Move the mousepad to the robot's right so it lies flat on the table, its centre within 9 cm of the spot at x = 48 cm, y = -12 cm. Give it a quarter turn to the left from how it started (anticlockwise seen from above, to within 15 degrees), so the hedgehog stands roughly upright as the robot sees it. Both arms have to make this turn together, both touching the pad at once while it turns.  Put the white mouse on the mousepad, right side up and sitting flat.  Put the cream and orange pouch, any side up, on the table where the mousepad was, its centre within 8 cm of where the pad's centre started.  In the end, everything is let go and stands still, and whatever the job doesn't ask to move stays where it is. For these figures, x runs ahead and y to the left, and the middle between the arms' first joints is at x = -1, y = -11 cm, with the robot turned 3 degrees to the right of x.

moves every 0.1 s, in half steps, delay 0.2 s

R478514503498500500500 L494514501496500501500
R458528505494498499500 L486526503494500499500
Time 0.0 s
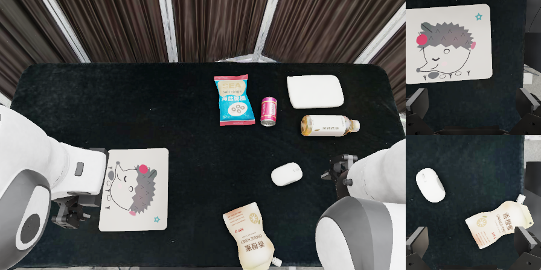C568 R564644271498600503491503400085e556561151 L440648276501600497495497400085e431560161

R427548512489498498500 L477546507488498501500
R414556517488498501500 L472554510488498501500
R400564518486498501500 L470564513484498502500
R393568518485498499500 L468566513484498500500
R387570519485496499500 L466570514484498500500
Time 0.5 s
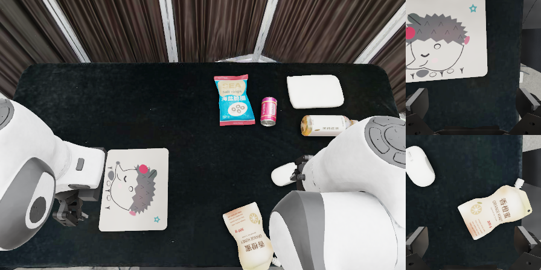C568 R548655272498600495493495400085e556557161 L435658276501599488496488401085e431556170

R388570521484496502500 L466568514484498502500
R392570520484498502500 L466568512482500502500
R390570522484498500500 L466568514482500502500
R387570519485496499500 L466570514484498500500
R387568519485496499500 L468568511484498500500
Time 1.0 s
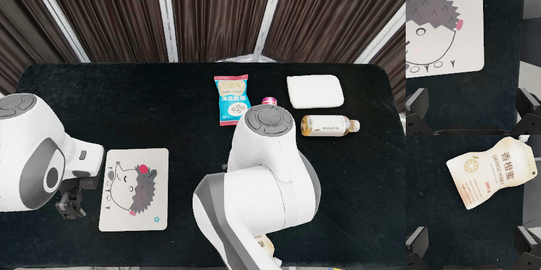C568 R519674276499598480497480402085e552553190 L426676278500596472498472404085e431553194

R392572520484498500500 L470568511484498500500
R394574522484498500500 L472570512484498502500
R408572520485496499500 L476566512484498502500
R422564517489496498500 L479558509486498501500
R447554512491498498500 L485542507490500500500
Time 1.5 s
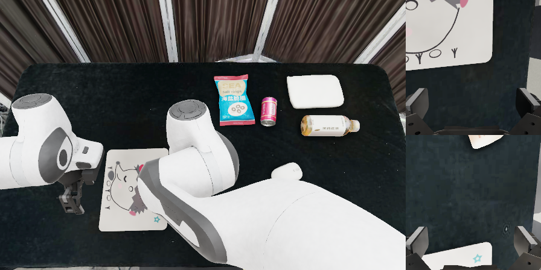C568 R490693280499594466500466406085e544561221 L418695280501590457501457410085e430556219

R463548508492498500500 L493534504492500500500
R485534505 L497522503
R495524505498500498500 L499516504496500501500
R498508502 L500506502
hold
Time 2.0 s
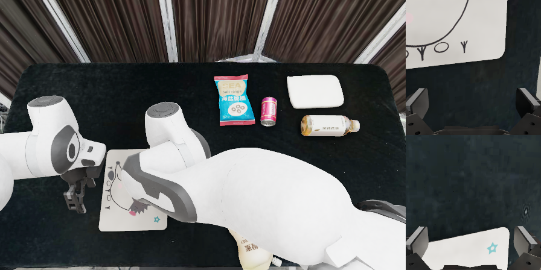C568 R479706282500592460501460408085e538572236 L416705281501587450501450413085e429562232

hold
hold
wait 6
R498512498 L502516500
R495524497 L502530498
R495532497 L502536498
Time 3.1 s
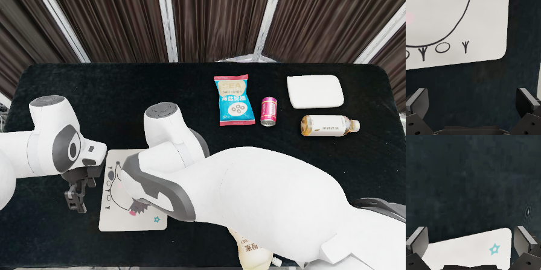C568 R479707282501591460501460409085e537573237 L416706281500586450501450414085e430562234

R496528501 L502530500
R497518503 L504518501
R497514503 L507514503
R494512499 L506512501
R494514501 L507512503
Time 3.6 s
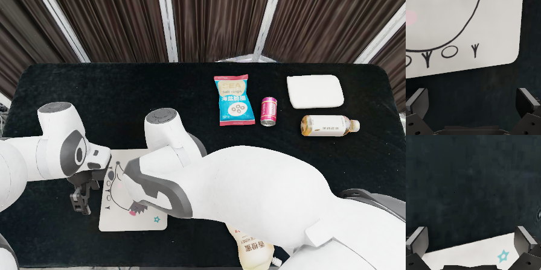C568 R478713281501591459501459409085e536576240 L416713281500586450501450414085e430565238

R488510501 L513512501
R484508500 L518510500
R483502498 L518504500
R485498499 L515498501
R490492500 L510492500
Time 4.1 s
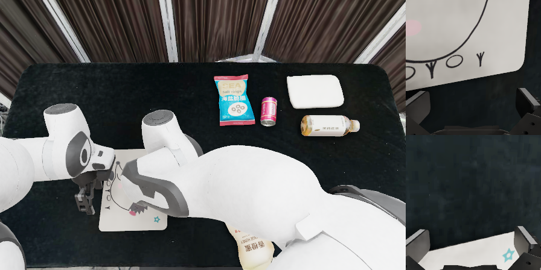C568 R476715281501591460501460409085e534577241 L418715281500586449501449414085e430566240

R490484500 L510484500
R490480500 L510478500
R489476498 L510478498
R489486496 L510488498
R489494494 L510496498
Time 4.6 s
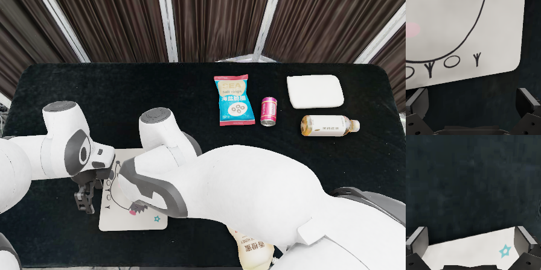C568 R476713282502591460501460409085e534577240 L419712281500586450502450414085e430565238

R489498496 L510500498
R489498498 L510500498
R487498499 L508500498
R489498498 L508500498
R489498498 L508500500
R489498498 L508500500
R489498498 L508500500
R489498498 L508500500
R489498498 L508500500
R489498498 L508500500
R489498498 L508500500
R501498512499492504500 L522500499502492498500
R514498528499484506500 L535500500502484498500
R530498551501476506500 L555500500502476498500
R538500559501470506500 L566498502502470498500
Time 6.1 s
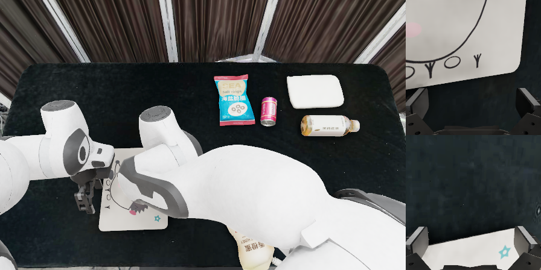C568 R477712283503591460505459409085e535576240 L420711281502586450505450414085e430564237

R543500564499466504500 L576498501503466497500
R542500569499462506500 L580498501503462497500
R542500570499460506500 L588498499503462497500
R541498565499460506500 L588498501503462497500
R536498560497460505500 L589498503503460497500
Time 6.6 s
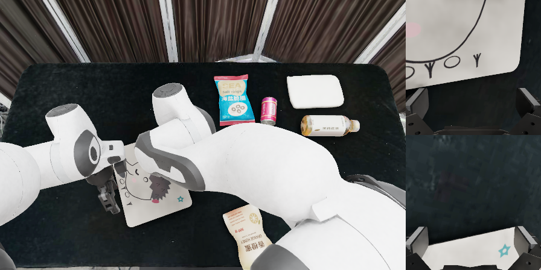C568 R490712301511592463534461414085e538581246 L437711281518587453532450419085e432563235

R533500558497462505500 L589498505504460499500
R530502553497462505500 L591498504504462499500
R530502551495460505500 L593498506504462499500
R526500545495460505500 L593498506506460499500
R524500542495462505500 L592496508506460499500
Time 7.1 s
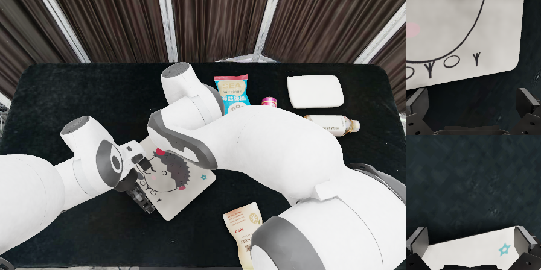C568 R502712318520593468565463433085e540587252 L459711280533587463559450436085e437561232

R522500536495462503500 L594496508506460501500
R521500532495460503500 L595496512504462501500
R519500529495460503500 L593498512506462501500
R519502522495462503500 L591496515506460499500
R516502515493466504500 L581498515506462501500
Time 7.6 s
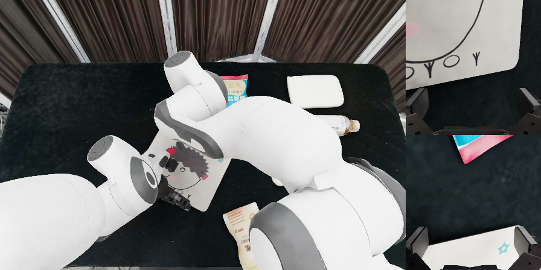C568 R509712331527593475586465463085e541592255 L484711279543588479579452461085e443560229

R513502511495468503500 L575500516504466501500
R510502506494474501500 L559500518504474501500
R509502502496480501500 L547502516504478499500
R505506497496486501500 L524504517504486499500
R505508495496492501500 L514504515504492501500
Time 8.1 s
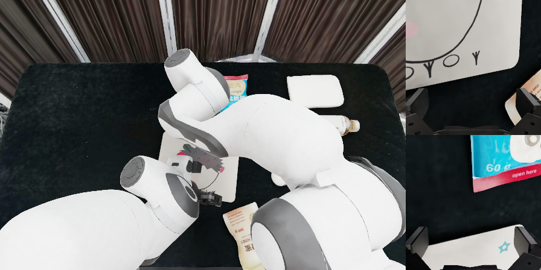C568 R512712337532593481594466491085e542594257 L504711279547588494587453486085e450562228

R505510497 L502504510
R504508501 L497504507
R504504507 L496502501
R505498511 L494500493
R504498509 L497500495
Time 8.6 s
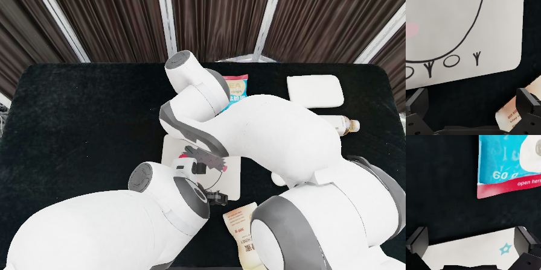C568 R512714337532593481594467496085e542595257 L507712280547588498588453490085e452563230

R504500501 L496498499
R504500499 L495498503
R504498499 L495498503
R506498499 L495498503
R506498499 L495498503
R504500499 L496498501
hold
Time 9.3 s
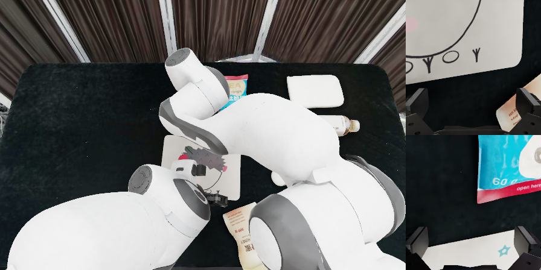C568 R513714339532593481594467496085e542596258 L507712279547588498588453490085e452562229

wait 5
R500488502 L500490500
R500476500 L500480500
R507458494502508502500 L507466492502514502500
R511450487503516503500 L511458487505526505500
R531452475504528507500 L525460474508540508500
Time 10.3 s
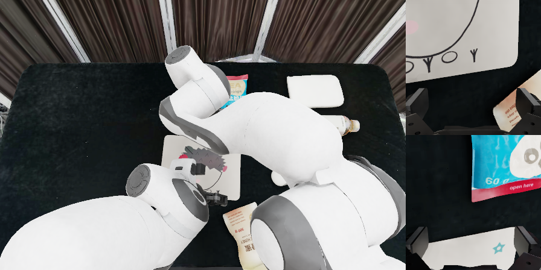C568 R513710339532593481594466495085e543594257 L507710279547588498587453487085e451561226

R546460465504534509500 L537468463512552510500
R558480458507536511500 L545484455513556511490
R558492456508536510500 L546494459515556511490
R555500453507536511500 L546498459515554511488
R556500455507536511500 L549500461514554509495
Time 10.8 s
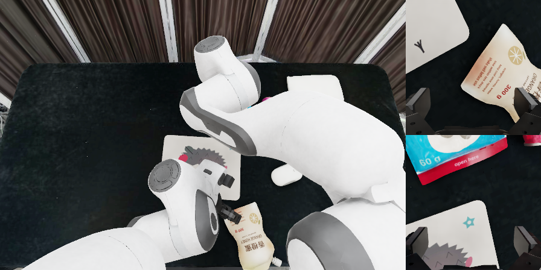C568 R524700332520595478590473467085e551581248 L516702270537592489575463445078e451558217

R558500458508536510500 L548502459515554511491
R560502456508534510500 L549504461515554511494
R557502454507534511500 L549504462515554511490
R556500457507536511500 L551502462514554509494
R556498459508536508500 L551502460515554511490
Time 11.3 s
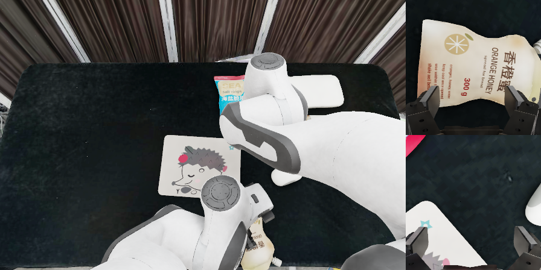C568 R541700320505598480576484437085e559570237 L528701258522597487538479410063e455558215

R558500456508536508500 L551502460515554511494
R558500456507536511500 L551504462515556511494
R559500460507536511500 L549506464514556509500
R552502466508530508500 L544508468512548510500
R542504468508526507500 L541508470512542508500
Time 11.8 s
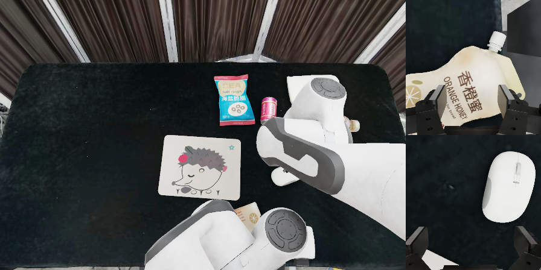C568 R557700309491599487550494414085e564563226 L541701247507599492486493401050e460560215

R529508475506520507500 L532510479510532506500
R525510482503516505500 L525512484507524505500
R513510493501508504500 L513514495503512503500
R502510500 L508512500
R497506505 L502508502
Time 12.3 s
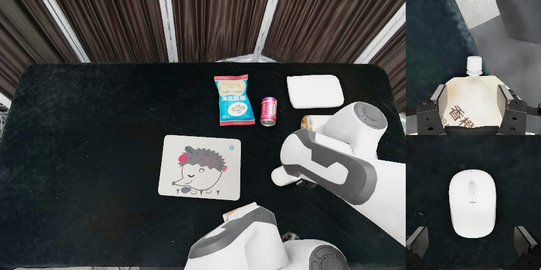C568 R568702302484599494531500405085e566560221 L549703240500600500455499411049e466563216

R497504505 L504504499
R499500504 L504500499
R499500504
hold
hold
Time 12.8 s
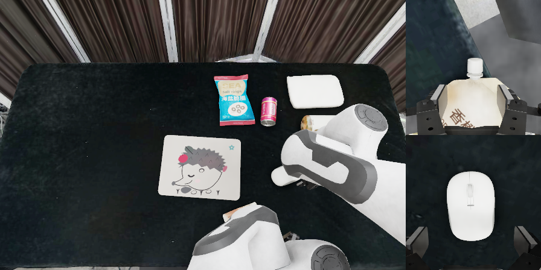C568 R568703302483598495531500405085e566560222 L549704240499600499455499411049e467563217

hold
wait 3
R500510500500496500500 L510510492
R502518500500492500500 L521520483
R502536500 L521532483
R504546501 L514538491
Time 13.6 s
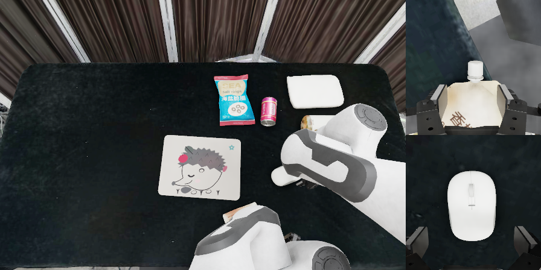C568 R567705302483598494534500406085e567562224 L551706238500600500455499411049e469565218

R504546501 L504534501
R504540501 L502528502
R502522502502500498460 L502518500502500500460
R502514502502500498460 L500512500502500500460
R502504500500500500460 L500506500500500500460
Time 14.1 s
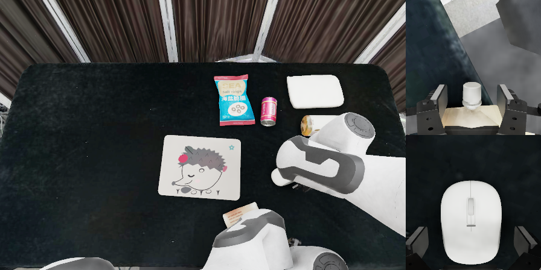C568 R568715302483598494535500406082e569565230 L553714237500600500455500411046e475569221

R502502500500500500460 L500502502500500500464
R502500500500500500460 L500500502500500500473
R502500500500500500460 L500500502500500500481
R502492500500500500460 L500492502500500500481
R502484500500500500460 L500486500500500500481
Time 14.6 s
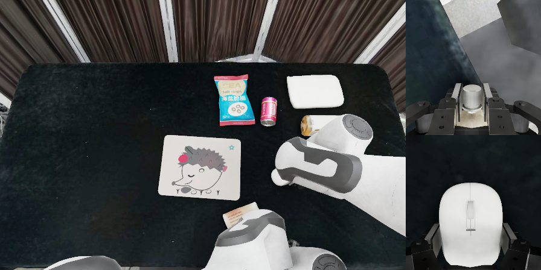C568 R568716302483598494535500406057e569566230 L553715237500600500455500411019e475569221

R500472500 L498476500
R500464498 L498470498
R500478498 L496480499
R499492496 L496492499
R500504498
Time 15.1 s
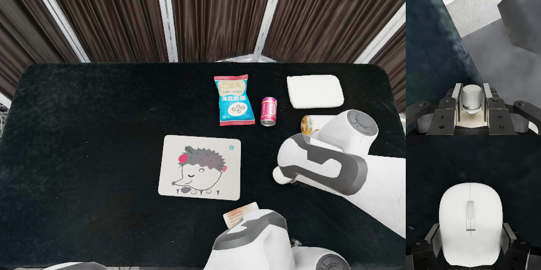C568 R568710302483598494535500406057e569564228 L554711237500600500455500411018e474568220

hold
hold
hold
hold
R484498502 L481500496500494500490
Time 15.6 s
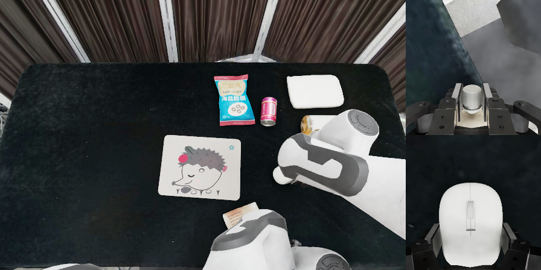C568 R568710302483598494535500406057e568563227 L553711237500600500455500411018e473567219

R468498503 L462500494500488502490
R444496504 L429500495503484503490
R433496505 L413498497503484503490
R422494507 L394498501502484502490
R418492508 L384498505500482502490
R416492510 L381498510501484504490
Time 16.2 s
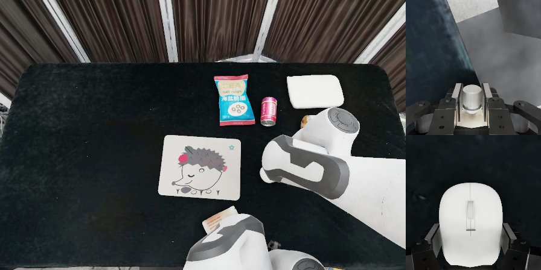C568 R555710303483598494535500406057e565563228 L538711236497600501466500406018e467563215

R416494510 L384498513503488503490
R416496510 L387498519502488500490
R416498510 L382498524500490498490
R417496512 L382498532500490500490
R419496512 L389498535502492500490
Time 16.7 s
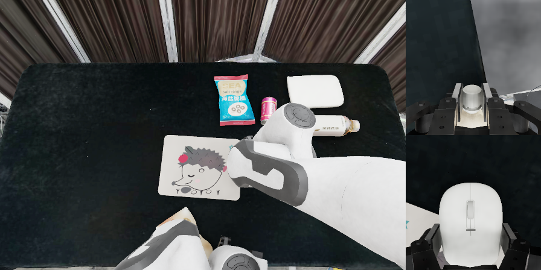C568 R532708305483598494535500406057e558564229 L507711239495600501479500402018e453556208

R417498512 L395498544502494500490
R416502510 L395500554500494500490
R428510510 L401498571500494500490
R438516508 L412498581
R463524508 L434502582
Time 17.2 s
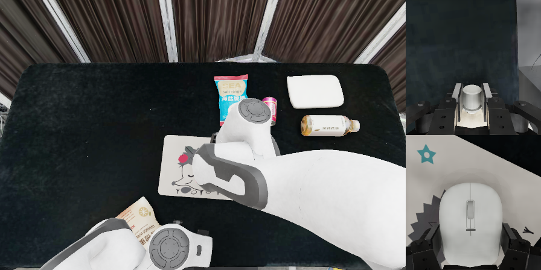C568 R510708308483598494535500406057e552567233 L477711251494600500487500401018e443554205

R477528507 L455506582
R495526505 L481514570
R499520504 L491516559
R500510502 L496518536
R500508502 L498514527
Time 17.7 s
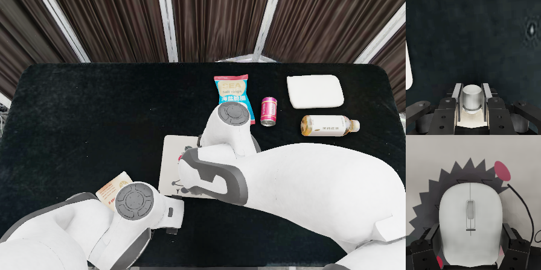C568 R502714309483598494534500406057e549571238 L464712270495600501488500401018e441555215

R500504502 L498508511
L499504506
hold
hold
hold
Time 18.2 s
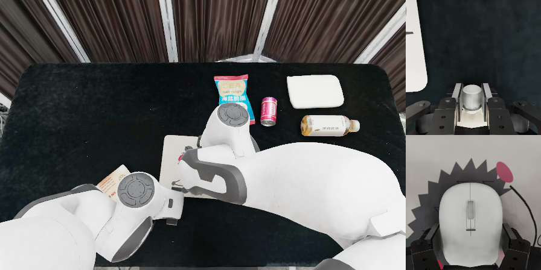C568 R502715309483598494534500406057e549572239 L463714275495600500488500401018e443557220

hold
R500502500500500498528 L500500502500498500531
R500500500500500498528 L500500502500498500531
R500500500500500500528 L500500500500500500530
R502500500500500500521 L500500498500500500522
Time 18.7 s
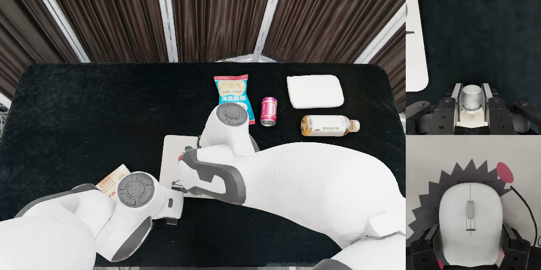C568 R502715309484598494535500406060e548572239 L463714275495600501488500401023e443557220

R502494500500500500513 L500494498500500500513
R500488498 L500488498
R500466498 L500466498
R499448496 L500450498
R499436496 L502436498
